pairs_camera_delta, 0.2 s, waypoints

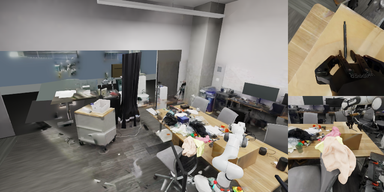R 1237 692 1837, -18 98 1, -85 -17 49, 35. Camera 1526, 0 -94 -33

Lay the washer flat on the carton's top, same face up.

position x=-30 y=-44 z=-26 rotation rx=+3.2 ry=-17.0 rz=-4.0 grip=-1
